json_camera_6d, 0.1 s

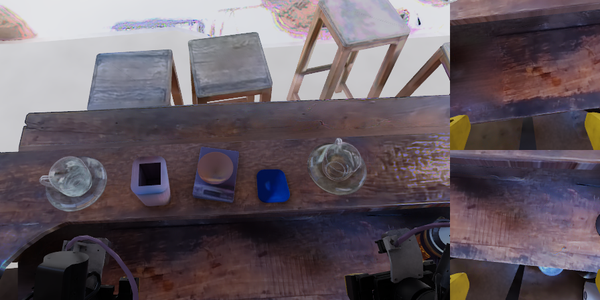R 286 229 670, -10 -2 99, 98 -15 9, 93. L -224 241 662, 1 -2 100, 100 4 -1, 90. Camera 956, 0 -49 -87
{"right": {"position": [0.286, 0.229, 0.670], "rotation": [-0.148, -0.988, -0.037, 0.984, -0.151, 0.094], "gripper": 0.093}, "left": {"position": [-0.224, 0.241, 0.662], "rotation": [0.035, -0.999, -0.019, 0.999, 0.036, -0.006], "gripper": 0.090}}

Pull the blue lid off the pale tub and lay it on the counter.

{"right": {"position": [0.286, 0.229, 0.670], "rotation": [-0.148, -0.988, -0.038, 0.984, -0.151, 0.095], "gripper": 0.094}, "left": {"position": [-0.225, 0.245, 0.656], "rotation": [0.081, -0.995, -0.050, 0.996, 0.083, -0.044], "gripper": 0.091}}
